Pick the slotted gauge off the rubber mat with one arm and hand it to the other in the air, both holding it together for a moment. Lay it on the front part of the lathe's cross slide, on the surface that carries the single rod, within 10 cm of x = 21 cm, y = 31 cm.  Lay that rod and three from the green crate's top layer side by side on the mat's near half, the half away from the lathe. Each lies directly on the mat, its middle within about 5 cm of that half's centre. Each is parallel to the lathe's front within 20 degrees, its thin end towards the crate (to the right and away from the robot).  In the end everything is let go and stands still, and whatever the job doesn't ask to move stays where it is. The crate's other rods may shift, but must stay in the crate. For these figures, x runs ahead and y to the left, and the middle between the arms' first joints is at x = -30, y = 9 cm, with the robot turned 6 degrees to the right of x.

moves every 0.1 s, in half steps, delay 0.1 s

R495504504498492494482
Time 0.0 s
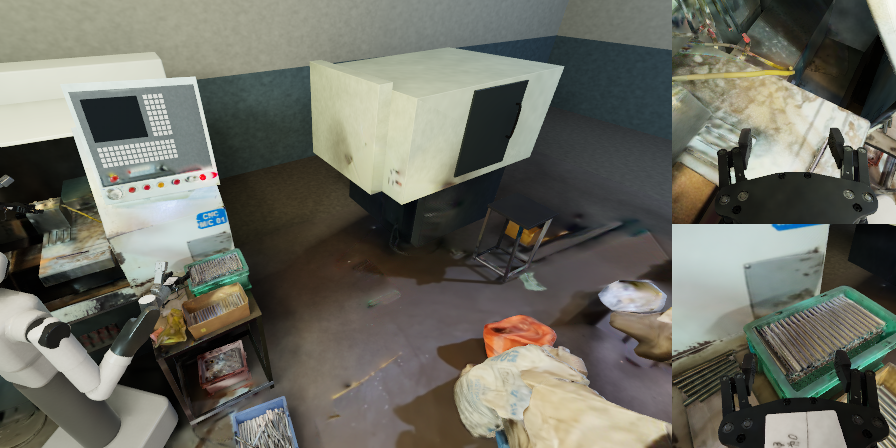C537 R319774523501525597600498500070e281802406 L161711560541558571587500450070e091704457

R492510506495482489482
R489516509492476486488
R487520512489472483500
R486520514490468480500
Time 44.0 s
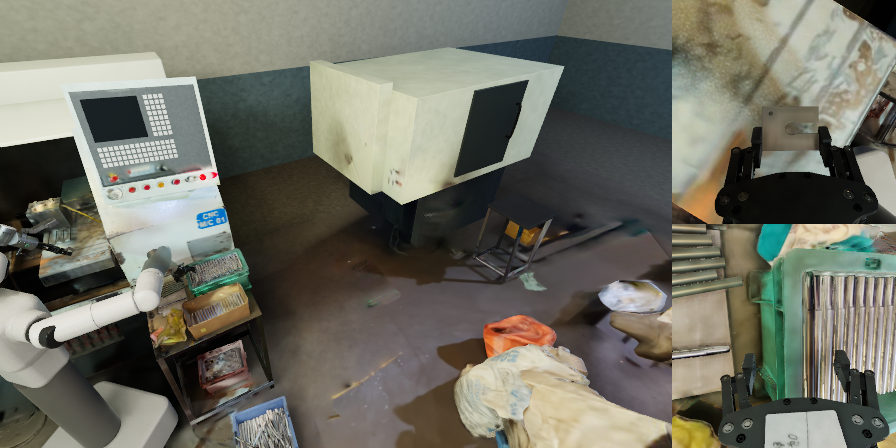C537 R308809552512587548580463548069e326731450 L175769546526581552590500456050e098695463

L498516490
hold
hold
hold
L500500500500500500520
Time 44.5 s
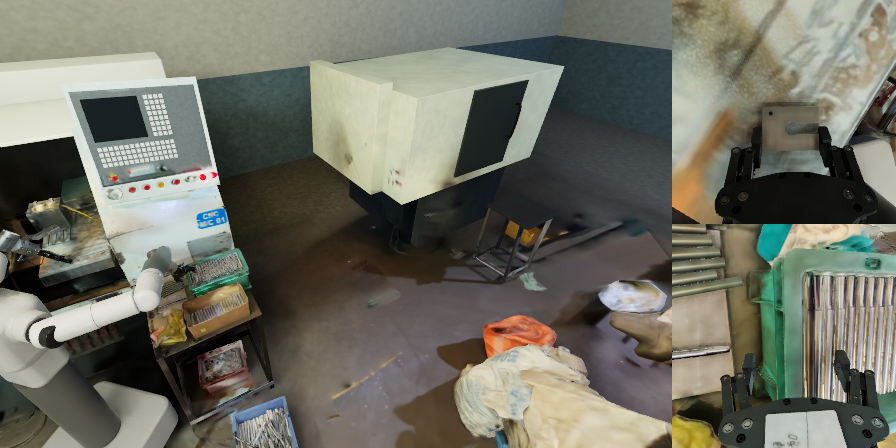C537 R308809552512587548580463548069e326731450 L174774543523583550590500457050e099694464

L500500500500500500520
L500500500500500500517
L500500500500500500505
hold
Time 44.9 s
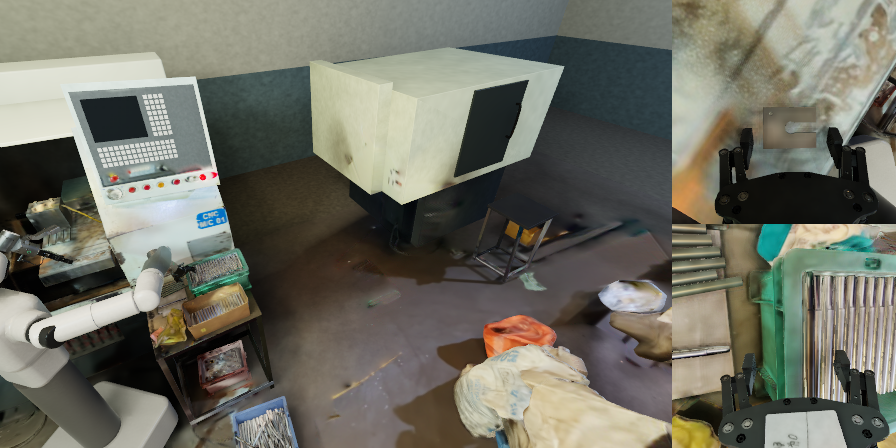C537 R308809552512587548580463548069e326731450 L174774543523583550590500457068e099694464

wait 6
L502474516506504498500e496504495
L503402555518508492500e486514486
L490310591533510484500e474526474
L465244594539510480500e467538468
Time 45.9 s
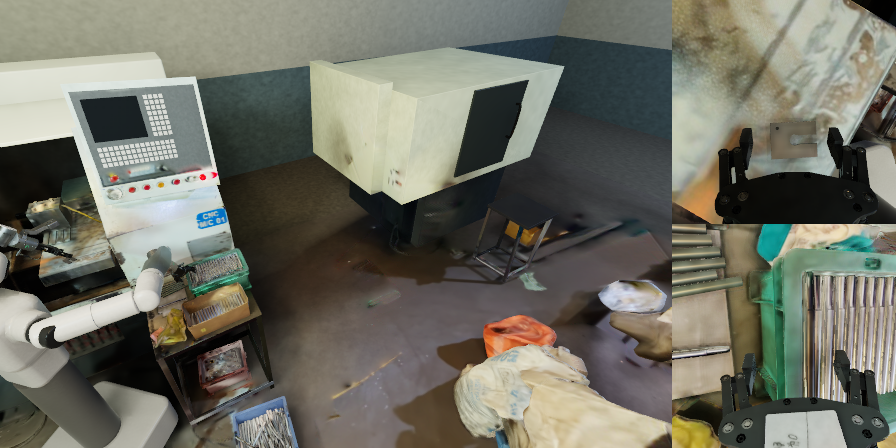C537 R308809552512587548580463548069e326731450 L174762549528579554588501453069e097696463

L435230568538506478500e467542468
L422268532532500478500e472540475
L438348508522498485500e482528483
L472434501510498492500e493512494
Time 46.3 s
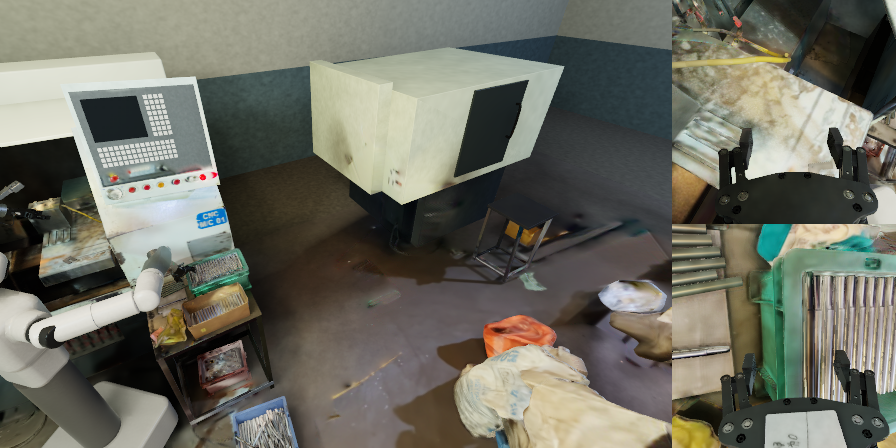C537 R308809552512587548580463548069e326731450 L163716560539561569586501450069e092703457

L494484500
hold
hold
hold
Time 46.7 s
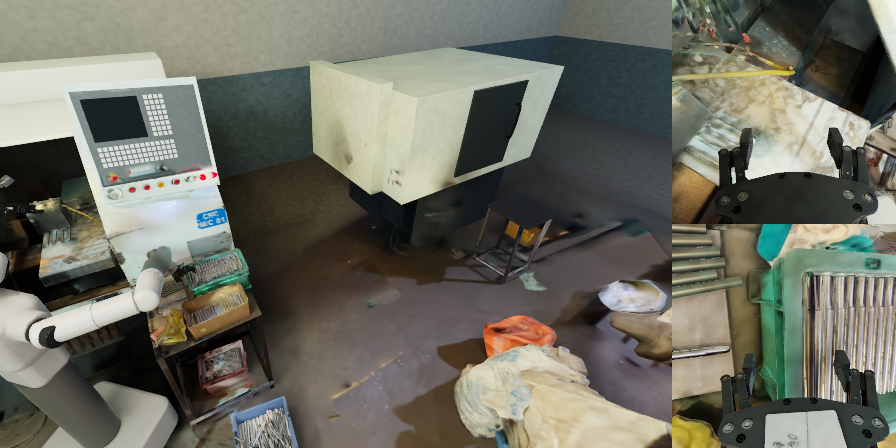C537 R308809552512587548580463548069e326731450 L161711561540558571587500450069e091704457

hold
R504510509
R507520517
R508524514
R505524507
R503520503
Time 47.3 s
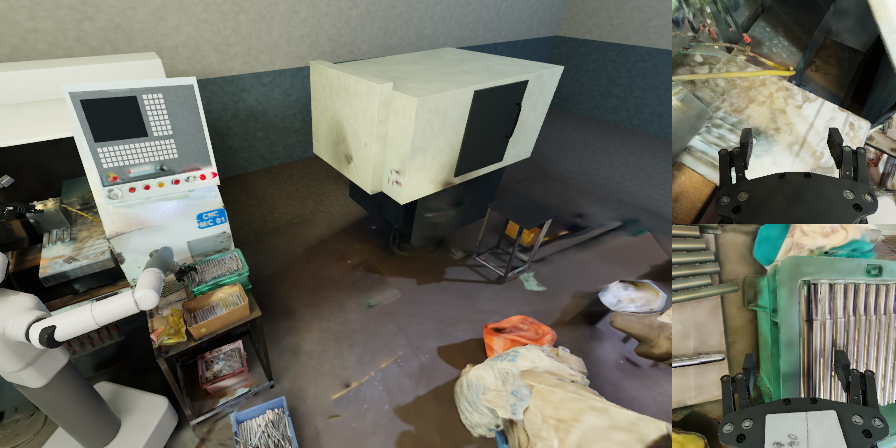C537 R309812555512587548580463548069e325732452 L161711561540558571587500450069e091704457

R502518499
R501514493
R498514486
R503512475e506492489
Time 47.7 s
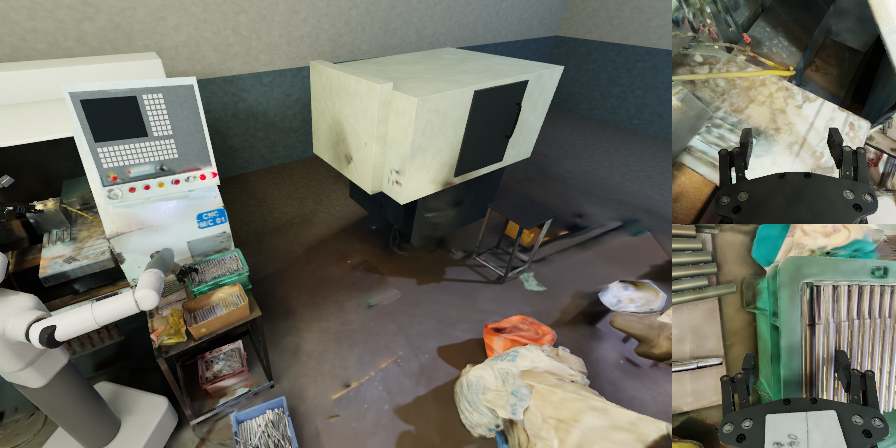C537 R309814556513586549579462547070e325733452 L161711561540558571587500450069e091704457

R508512466e510488483
R511510463
R511510463
R510510466
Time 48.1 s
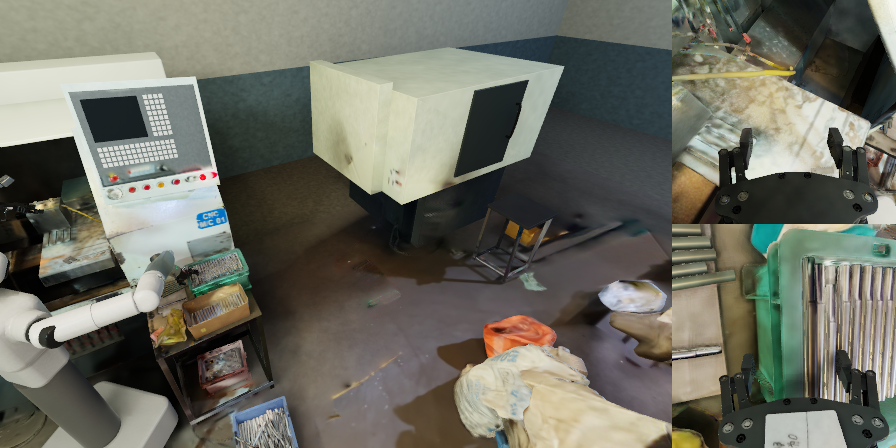C537 R311814551513586549579461547071e327731448 L161711561540558571587500450069e091704457

R510510468
R509494470491502510500
R507478471487500521500
R517462467484500530500
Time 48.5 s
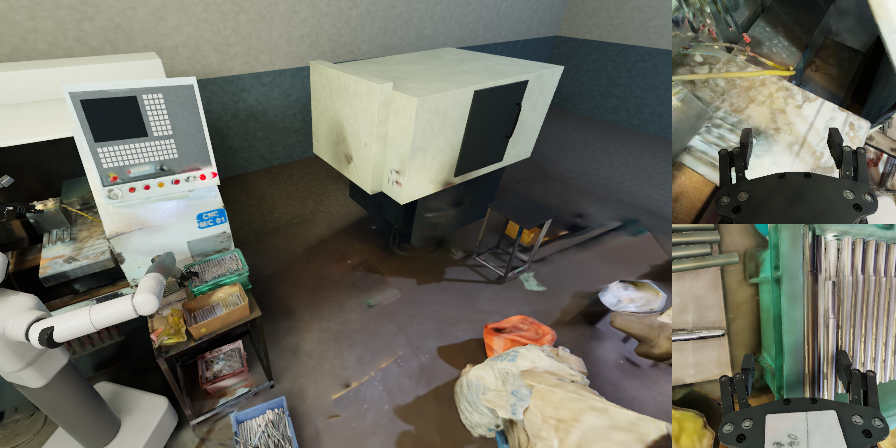C537 R312813546508588546581467549071e329730444 L161711561540558571587500450069e091704457

R533450469487502531500
R550462484491504525460
R549484493493502516460
R544498492494502511465
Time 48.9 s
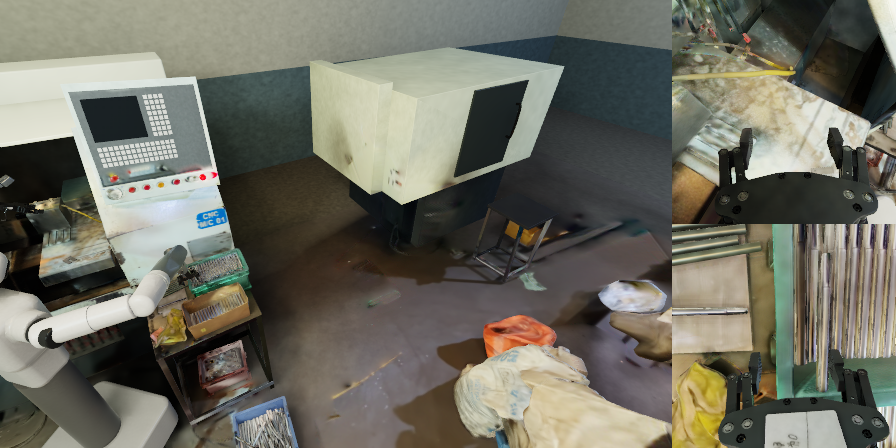C537 R316806541490592538585488551060e331725440 L161711561540558571587500450069e091704457

R533498495496502510484
R527498497497502508494
R519500499
R515502500499500503500
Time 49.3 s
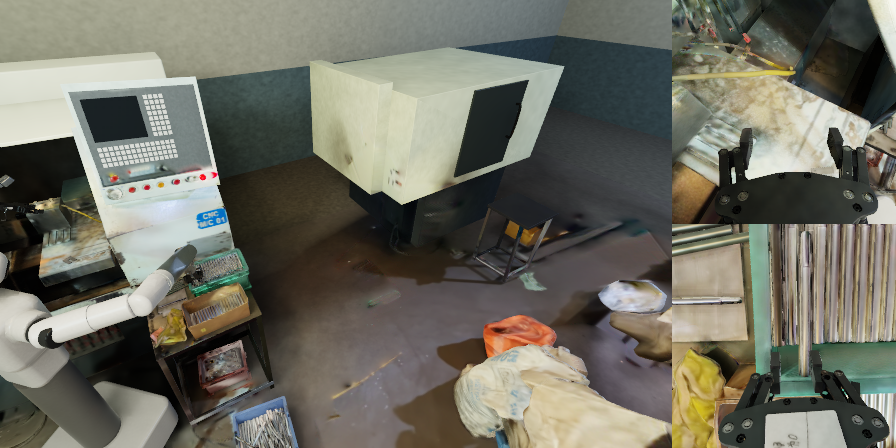C537 R323806540483592535586497551025e330725440 L161711561540558571587500450069e091704457

R513504499
R516508498497500503500
R514508497
R514508498499502503500
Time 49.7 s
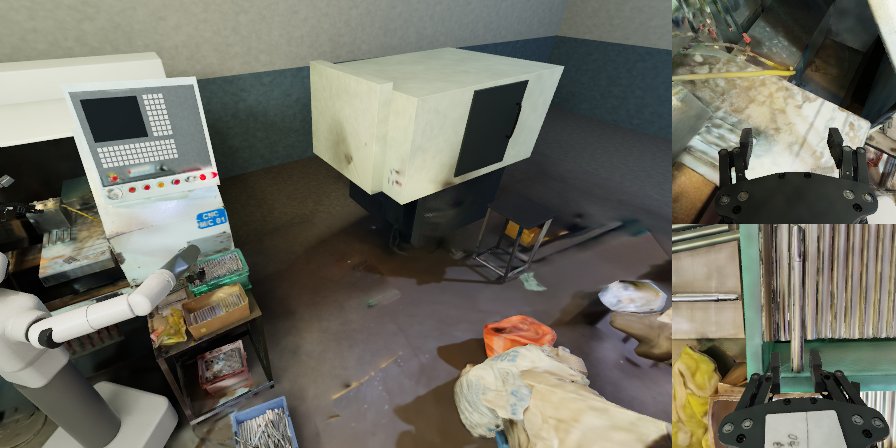C537 R325806540481592534586499551025e330725441 L161711561540558571587500450069e091704457

R507506497
R503504497
hold
hold
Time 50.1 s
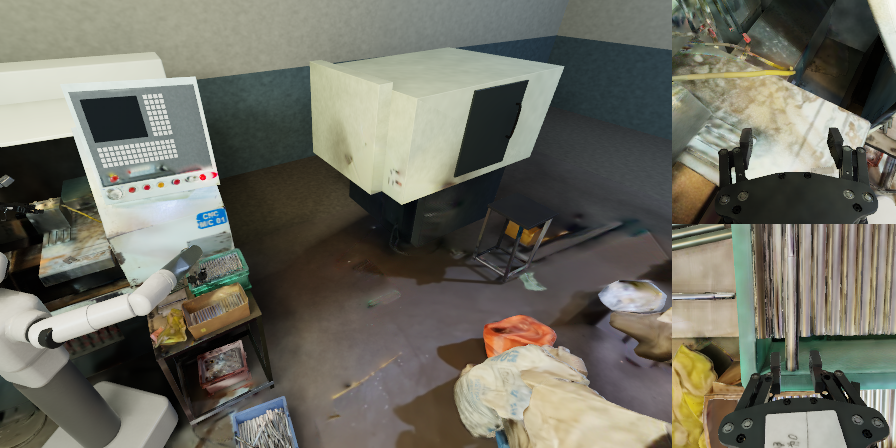C537 R327807540480592534586500551025e330725441 L161711561540558571587500450069e091704457

R502516499
R502528499
R501532502
R496528506
R496518506
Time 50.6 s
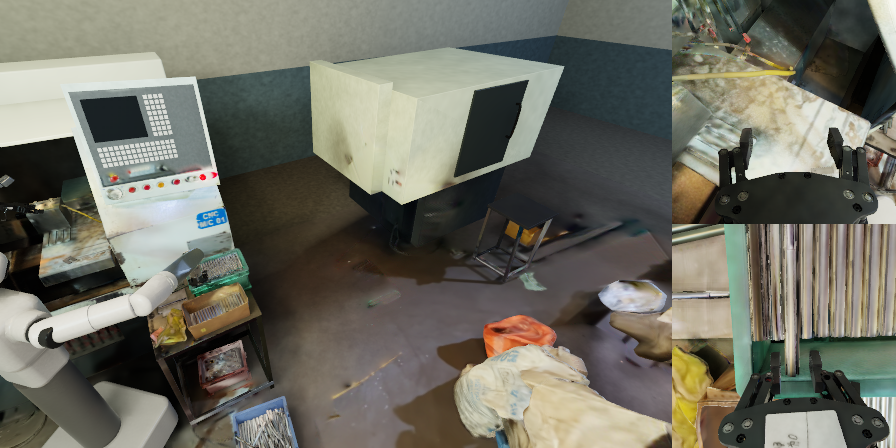C537 R327812540480592534586500550025e330727442 L161711561540558571587500450069e091704457

R497510503
R498506501499500498475
R500504500499500498475
R500502500500500500486
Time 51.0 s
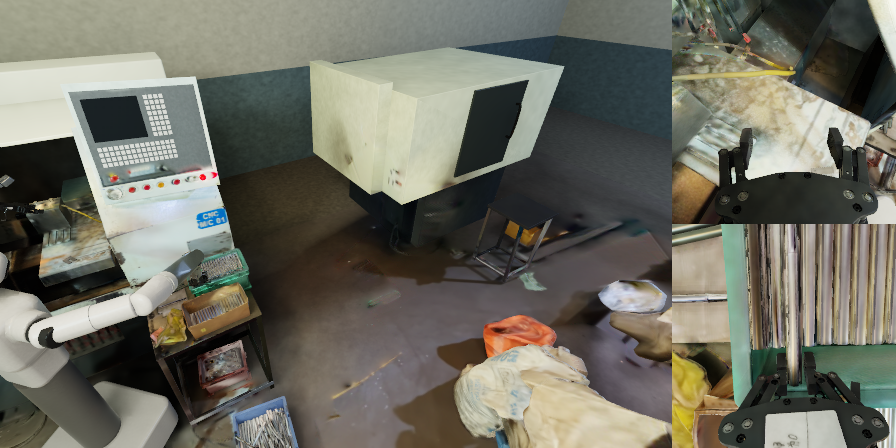C537 R326813541480592534586500551014e329728443 L161711561540558571587500450069e091704457

R502502499500500500489
R502502499500500500489
R502502499498500501489
R502476499
R502452499
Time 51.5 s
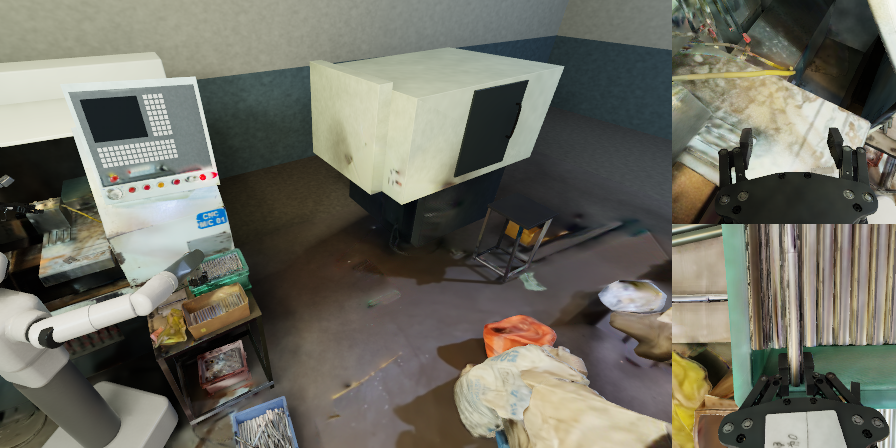C537 R326813541479592534586501551012e329728443 L161711561540558571587500450069e091704457

R488436496500510500490
R477434492503522501490
R457456490504530505490e517510458
R449480486503534507490
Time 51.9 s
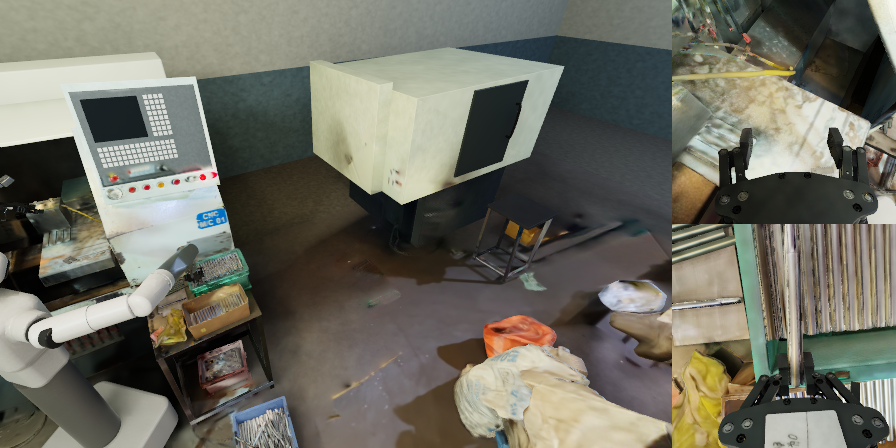C537 R323803539484592535592501540013e331725439 L161711561540558571587500450069e091704457

R441498479501534508490
R444498480501534508490
R444498480500534506490
R446500479500536506490
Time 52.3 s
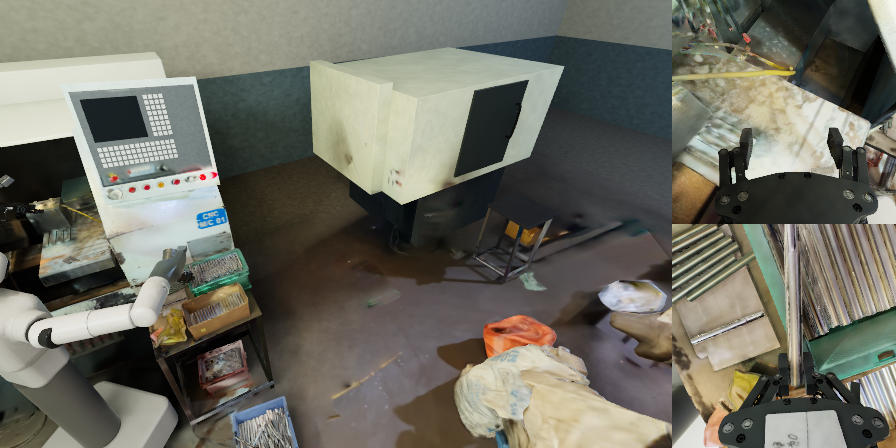C537 R313802536490591540599505514013e333730433 L161711561540558571587500450069e091704457

R445500482500536506490
R447498481500534506490
R447498483502534506490
R447498483502534506490
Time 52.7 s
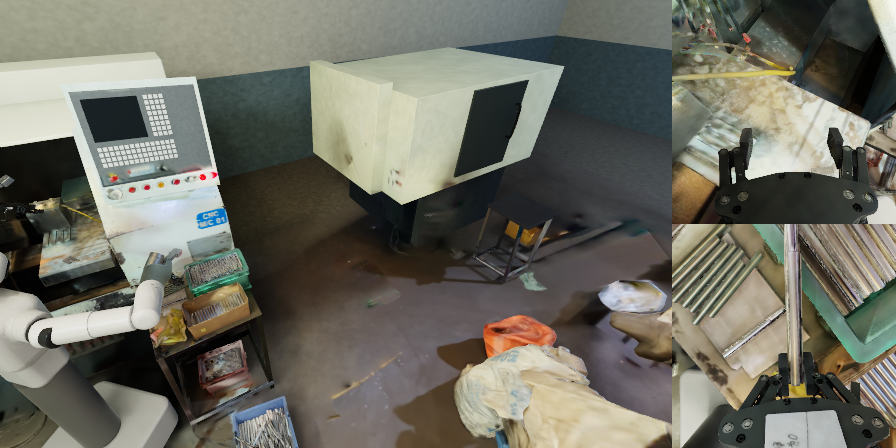C537 R304803532497591541599508490013e334732432 L161711561540558571587500450069e091704457

R447502483500534506490
R446504483500534506490
R446512483500534504490
R446516483502534504490
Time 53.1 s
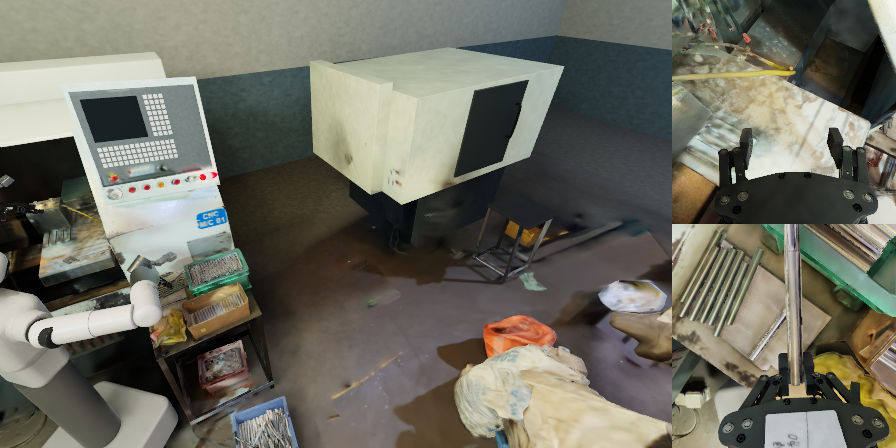C537 R294803528506591542591512460013e333733435 L161711561540558571587500450069e091704457

R444530484501534508490
R446538485500534506490
R456550488500534504490
R459562491502532504490
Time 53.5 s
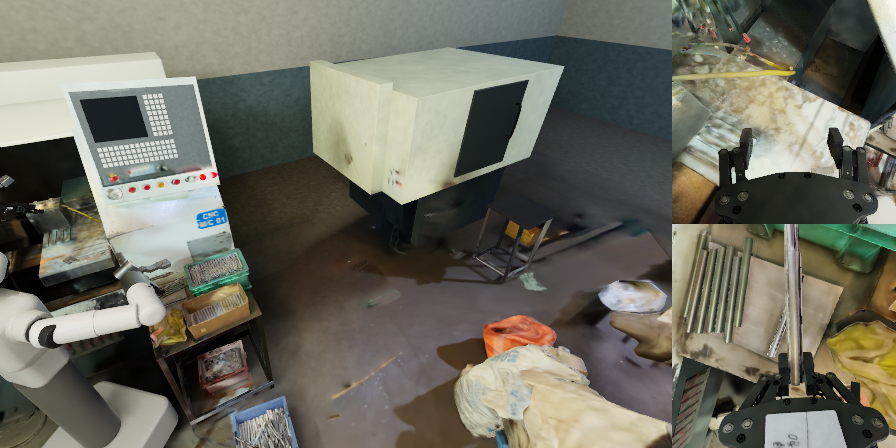C537 R285810525515591540577515437013e330740441 L161711561540558571587500450069e091704457

R474548494499520503490
R481550497499514503490e483540518
R490560502503520501490e481548517
R485574495499520503490
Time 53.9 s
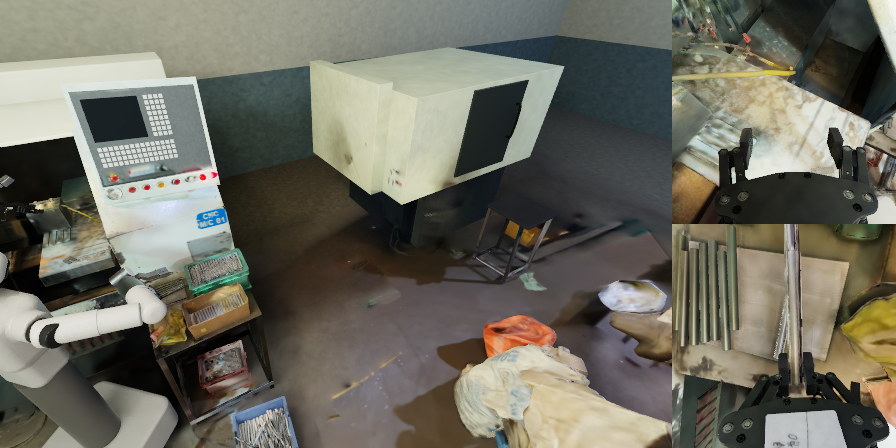C537 R281820525520590538565517426013e326747447 L161711561540558571587500450069e091704457

R486566497499516503490
R490552502501514502490
R492542501500512500490
R492534501500510500490
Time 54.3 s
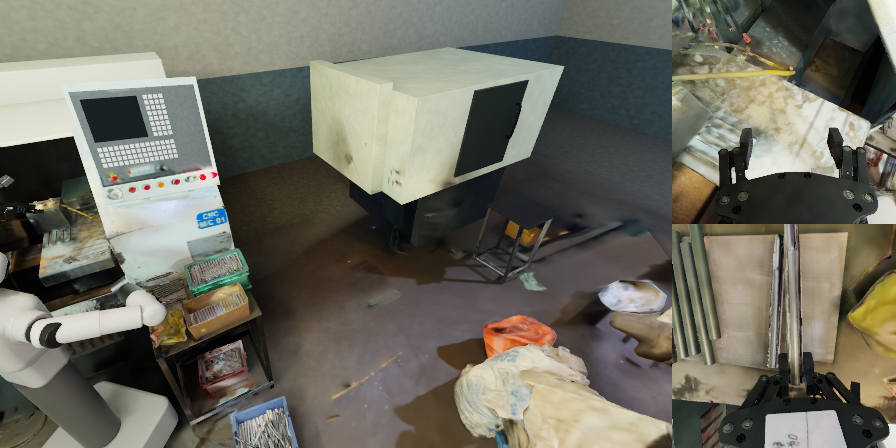C537 R279833524523591535556517419013e322754450 L161711561540558571587500450069e091704457

R494526502500508500490
R497516503
R498512505
R498512505
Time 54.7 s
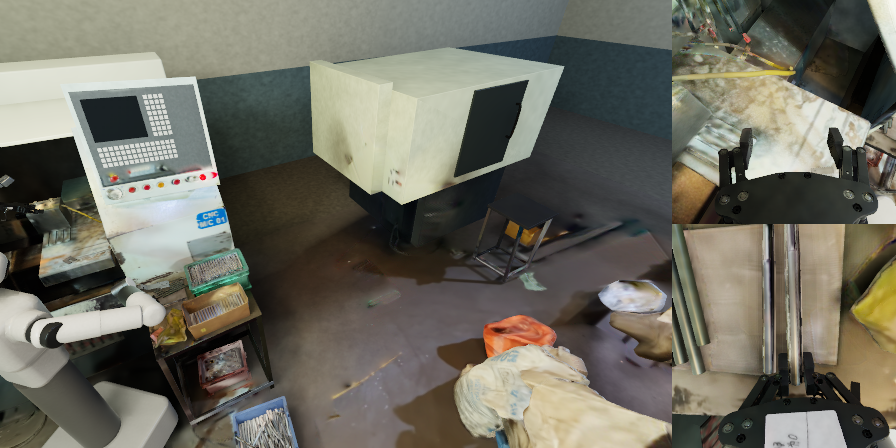C537 R278838523525591533552516416013e320757452 L161711561540558571587500450069e091704457

R499512503
R499512503
R500512504503502501490e496516495
R498512505e496516495
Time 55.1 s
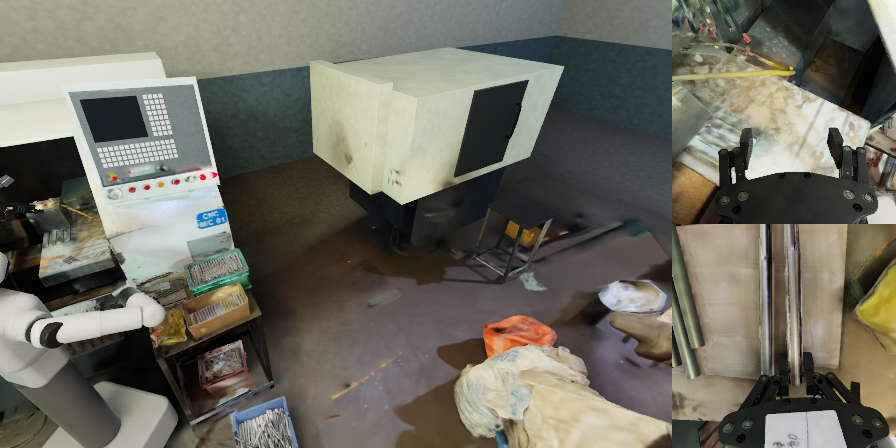C537 R278840524525591533552516416013e319758452 L161711561540558571587500450069e091704457

R496508502
R497502503
R500498506
R500496506
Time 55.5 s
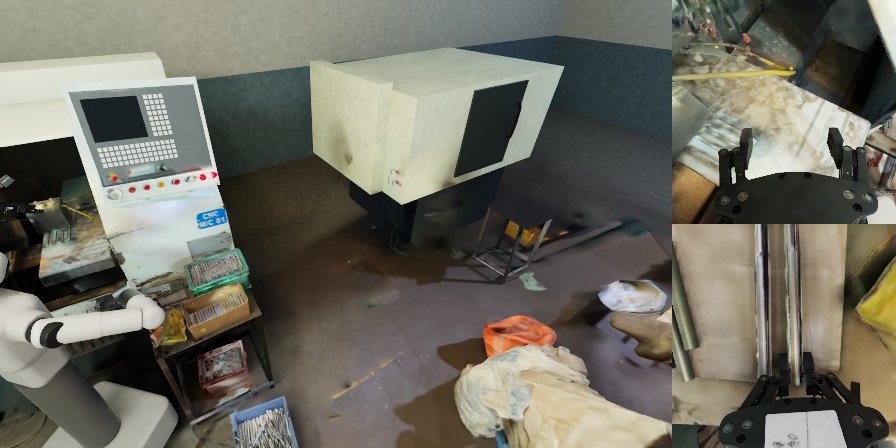C537 R278842523525591533551517416013e319760451 L161711561540558571587500450069e091704457

R500496504
R500496504
R500498504
R500498504
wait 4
R500500500500500500514
R500500500500500500506
hold
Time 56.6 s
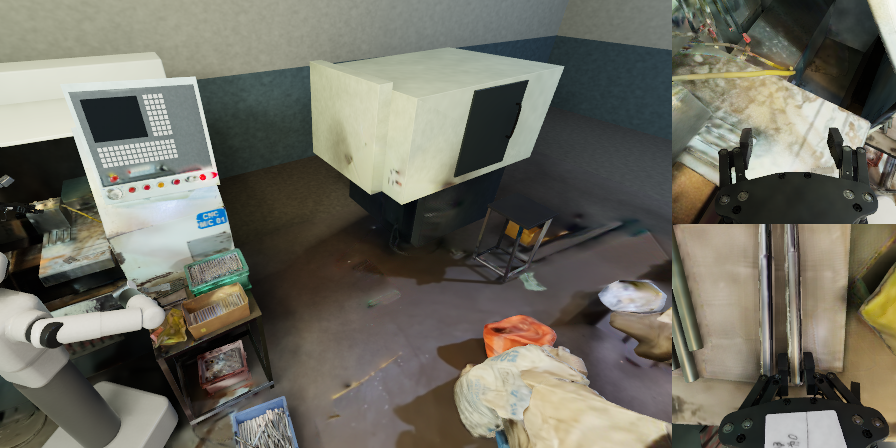C537 R278842524525591534551517416013e319760451 L161711561540558571587500450069e091704457

hold
hold
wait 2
R500476500
R500452500
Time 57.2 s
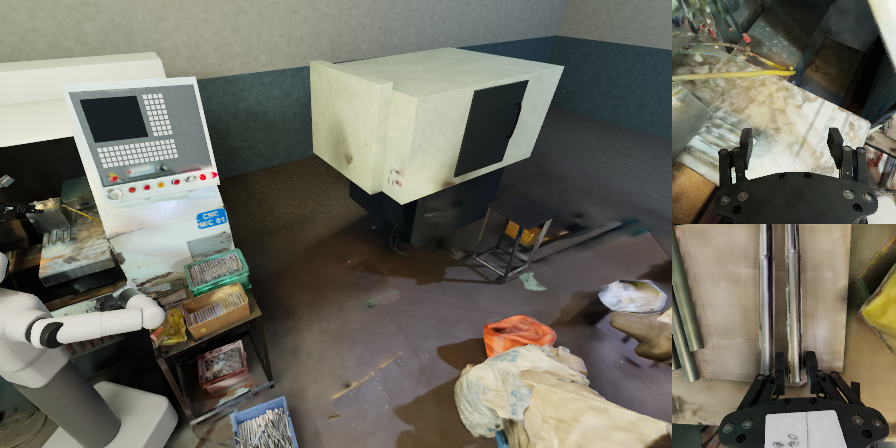C537 R278841524525591534551517416018e319759451 L161711561540558571587500450069e091704457

R507424506504492498508
R510412509505484496508
R519404514506474493506
R521404519508466492500
